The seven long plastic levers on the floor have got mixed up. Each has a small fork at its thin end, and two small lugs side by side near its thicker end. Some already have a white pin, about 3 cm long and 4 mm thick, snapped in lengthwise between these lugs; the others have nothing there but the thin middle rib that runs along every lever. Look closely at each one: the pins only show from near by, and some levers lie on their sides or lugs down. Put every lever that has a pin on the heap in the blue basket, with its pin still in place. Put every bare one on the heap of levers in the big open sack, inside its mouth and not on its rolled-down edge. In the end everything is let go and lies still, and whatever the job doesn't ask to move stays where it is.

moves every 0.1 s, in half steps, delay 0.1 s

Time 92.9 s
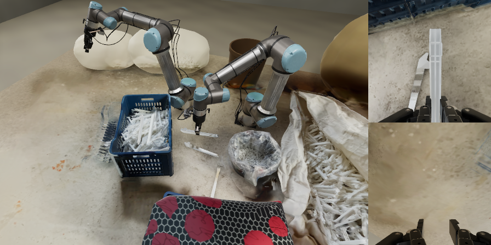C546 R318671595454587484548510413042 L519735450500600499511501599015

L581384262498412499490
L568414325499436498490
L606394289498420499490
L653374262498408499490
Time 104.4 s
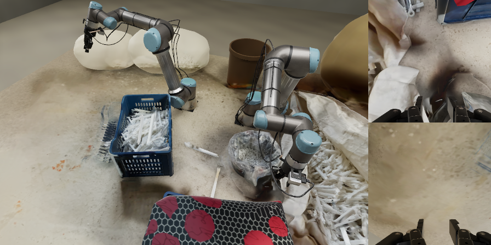C546 R318671595454587484548510413042 L606718362504600499406504534041

L274612530501496504500
L223638562501496504500
L261620558
L319590551
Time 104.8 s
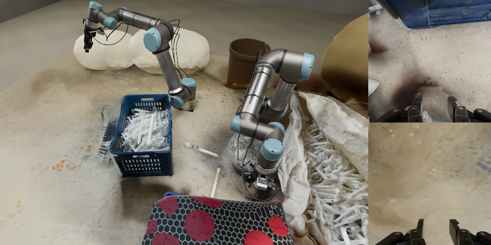C546 R318671595454587484548510413042 L577732365502600499406502533041

L310598572501496504500
L306602588
L320596588
L365574568
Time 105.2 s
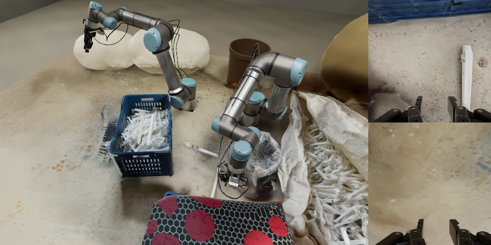C546 R318671595454587484548510413042 L553744373501600499405501531041

L415548545
L455528524
L478514512
L489508505
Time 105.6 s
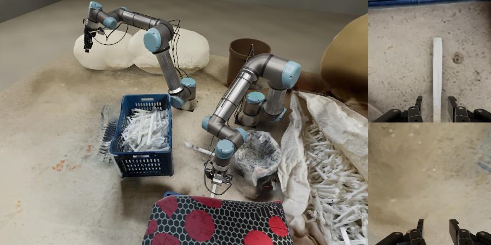C546 R318671595454587484548510413042 L540751380500600499405500531041

L496504501
hold
hold
L503498497
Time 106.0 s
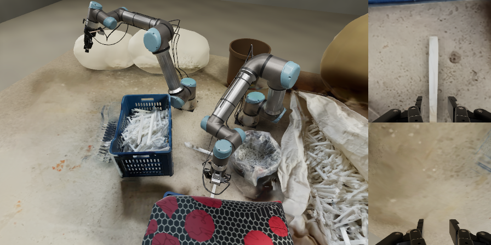C546 R318671595454587484548510413042 L539752380500600499405500531041

L503498497
L503498497
L504498499
hold
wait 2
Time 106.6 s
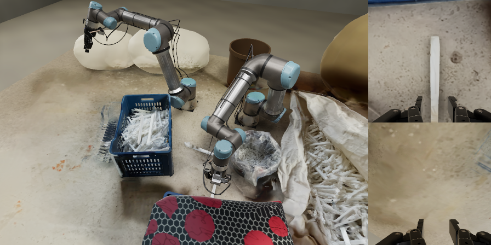C546 R318671595454587484548510413042 L540752380500600499405500531041

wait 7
L498512501
L500524500
L500536500
L500546500
L500546500
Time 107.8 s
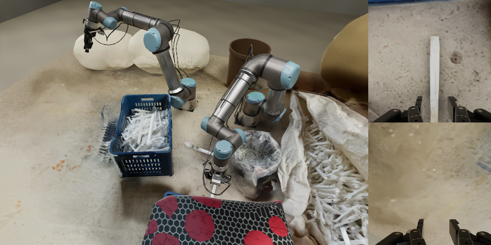C546 R318671595454587484548510413042 L539753380500600499405500531041

L500548500
L500548500
L500542500
L500536500
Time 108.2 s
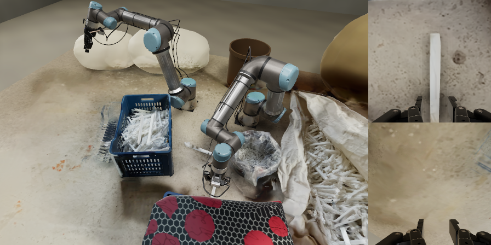C546 R318671595454587484548510413042 L539759380500600499405500531041

L500530500
L500524500
L502522499
L502516499502500499460
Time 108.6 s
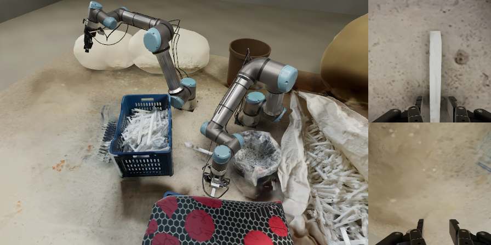C546 R318671595454587484548510413042 L539762380500600499405500531041

L502512499502500499460
L502508499502500499460
L500506500
L500504500500500500473
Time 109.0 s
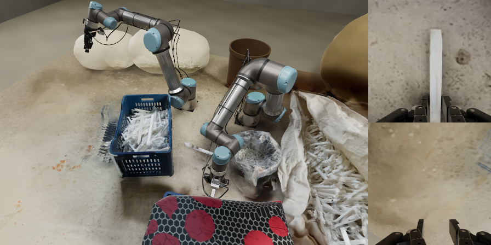C546 R318671595454587484548510413042 L539764380500600500405500531016

L500504500500500500484
L500502500500500500484
L500502500500500500484
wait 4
L500490500
L500478500
L500466500
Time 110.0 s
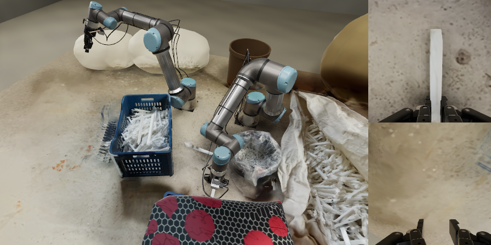C546 R318671595454587484548510413042 L539764380500600500405500531016

L500456500
L499450498
L499448498
L499450498
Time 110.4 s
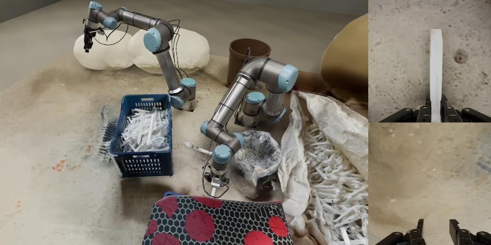C546 R318671595454587484548510413042 L539759380501600500405501531016

L499462498
L499472498
L499482498
L498488499
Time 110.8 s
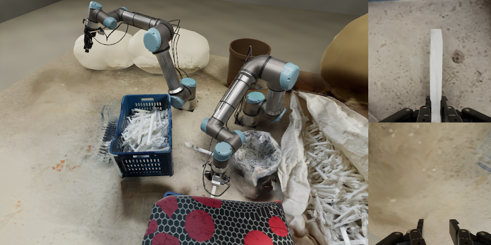C546 R318671595454587484548510413042 L540755380501600500405501531016

L498492499
L498494499
L499496498
hold
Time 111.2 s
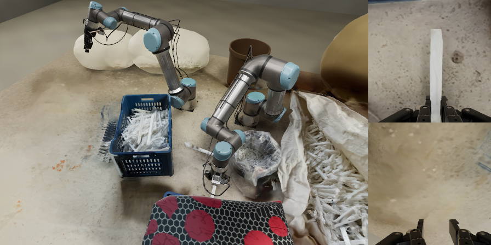C546 R318671595454587484548510413042 L539754380500600500405500531016

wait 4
L500500500501500504490
L504496501505496511490
L509488502510490522490
L516478504515484535490
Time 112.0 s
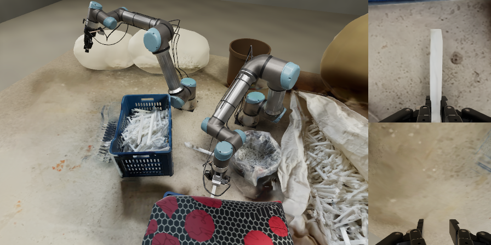C546 R318671595454587484548510413042 L539754380498600500405498530016

L521464503519478551490
L527444499521472565490
L532420496522470577490
L539394492520468586490
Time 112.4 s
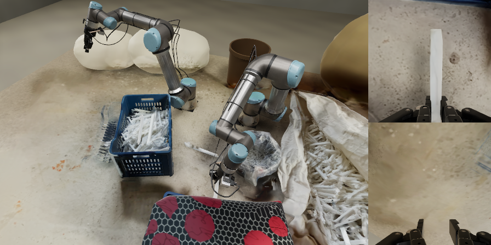C546 R318671595454587484548510413042 L542749380475597507405474520016

L549368489517470591490
L559346489514472593490
L570330490510474593490
L577324494505478590490
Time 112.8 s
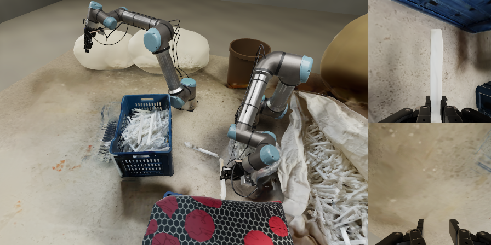C546 R318671595454587484548510413042 L547735378444582509418443507016

L582326499501482582490
L582340506496486573490
L574364508495488559490
L558398510495492545490
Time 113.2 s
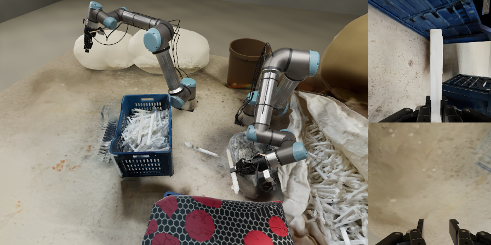C546 R318671595454587484548510413042 L556714378418558504442418500016

L539434508497494528490
L522464507498498517490
L511484503500498508490
L505494503
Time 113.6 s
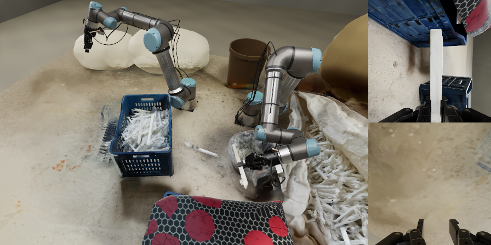C546 R318671595454587484548510413042 L561705378411545500455411501016

hold
hold
hold
hold
